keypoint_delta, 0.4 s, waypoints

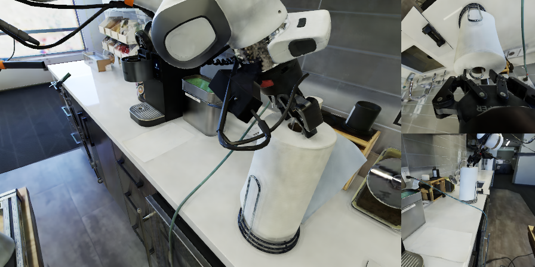R 204 215 378, 56 81 15, -26 0 96, 68. Camera 547, 1 54 84, 100 -2 0

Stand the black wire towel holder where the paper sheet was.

R461436489504502482492501520
